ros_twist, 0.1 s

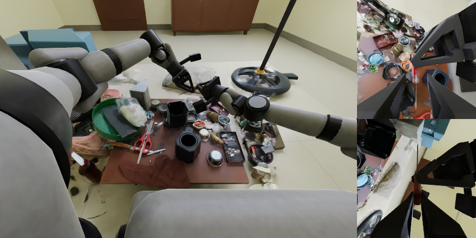R 572 -33 259, 79 56 -24, 0 40 92, 14. L 570 3 250, -20 -66 -73, -96 -2 28, 41. Base. Camera 66 62 578, 70 0 -72, 0 -100 1

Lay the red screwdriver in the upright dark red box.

right_twist: {linear: {x: 0.000, y: 0.000, z: 0.000}, angular: {x: 0.00, y: 0.00, z: 0.00}}
right_gripper: {position: 0.000}
left_twist: {linear: {x: -0.026, y: -0.004, z: 0.016}, angular: {x: -0.04, y: 0.09, z: -0.10}}
left_gripper: {position: 0.042}
cmd_vel: {linear: {x: 0.000, y: 0.000}, angular: {z: 0.00}}
